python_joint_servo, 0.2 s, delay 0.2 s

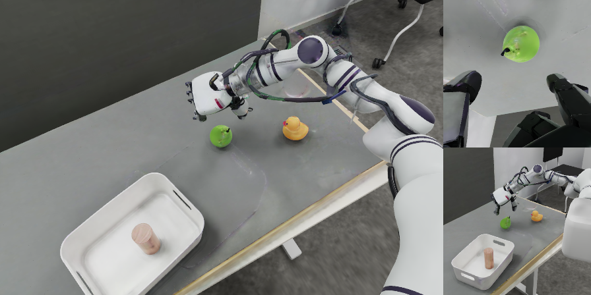R joints 41 -31 -112 67 -79 59 96, 390 -300 119, 8 -38 -92, 92 39 -8, 82, tips 33 14 152, 32 123 160, 2 70 89, -16 71 84, -36 71 81. Camera 204 180 753, 20 -51 -84, -94 -35 -1
arm.servo_j([0.717, -0.546, -1.957, 1.176, -1.376, 1.031, 1.672])
arm.gripper.move(0.082)
arm.move_thumb(0.033, 0.014, 0.152)
arm.move_index(0.032, 0.123, 0.160)
arm.move_middle(0.002, 0.070, 0.089)
arm.move_ring(-0.016, 0.071, 0.084)
arm.move_little(-0.036, 0.071, 0.081)

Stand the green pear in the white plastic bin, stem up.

arm.servo_j([0.638, -0.593, -1.937, 1.132, -1.360, 0.977, 1.579])
arm.gripper.move(0.088)
arm.move_index(0.032, 0.122, 0.160)
